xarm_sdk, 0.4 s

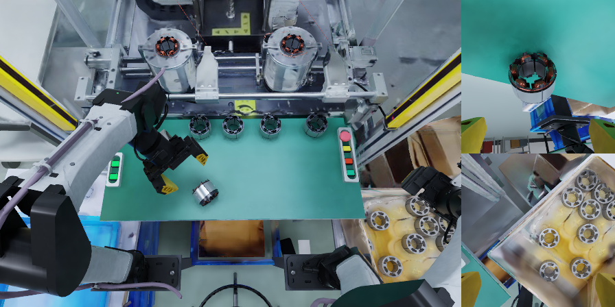R 157 -439 343, 29 -28 -92, -67 -74 2, 85. L 221 106 316, -25 -44 -86, 63 -75 20, 79. Camera 45 -3 944, 34 1 -94, -1 -100 -1
right.set_servo_cartesian([157.1, -439.0, 343.3, 178.9, -23.6, -41.7])
right.set_gripper_position(771)
left.set_servo_cartesian([221.0, 105.8, 316.2, 167.0, 27.9, 34.2])
left.set_gripper_position(717)

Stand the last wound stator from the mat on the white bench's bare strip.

right.set_servo_cartesian([168.1, -439.2, 356.1, 179.9, -26.1, -40.3])
right.set_gripper_position(776)
left.set_servo_cartesian([211.5, 100.9, 307.7, 168.2, 30.2, 34.5])
left.set_gripper_position(726)
